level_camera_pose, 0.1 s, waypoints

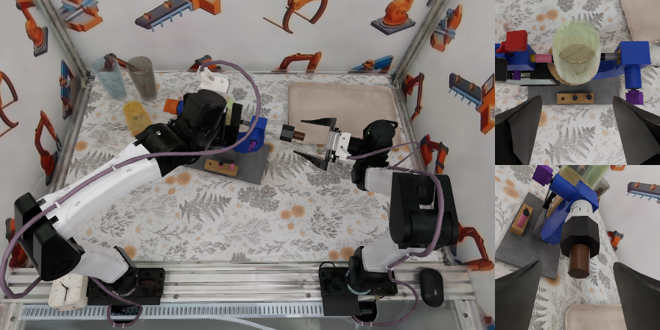R 162 758 514, -97 0 23, 19 -61 77, 79. L -59 678 495, 22 51 83, 97 -1 -25, 78. Camera 954, 2 87 49, 100 -2 0
R541690379403500523519439577079 L485670374522551583597499475078

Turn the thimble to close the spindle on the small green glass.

R540688379403500526512413547079 L485670374522551583597499475079
